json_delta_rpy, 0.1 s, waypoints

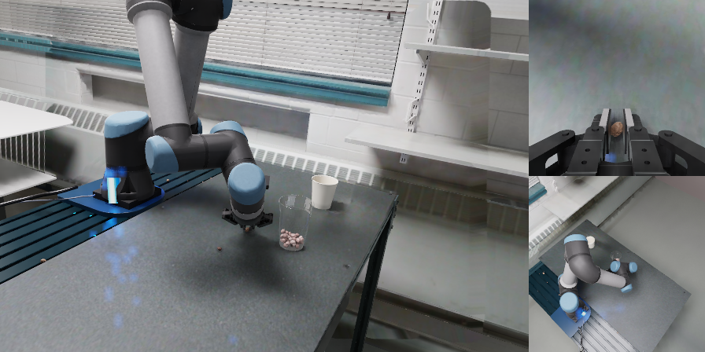R 384 34 26, -29 65 -70, 91 41 0, 11. Camera 820 -839 532, -39 85 -35, 89 45 9

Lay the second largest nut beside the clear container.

{"arm": {"position": {"x": -1.8, "y": 0.4, "z": -1.4}, "rotation": {"roll": 0.0, "pitch": 0.1, "yaw": -0.1}, "grip": 0.28}}
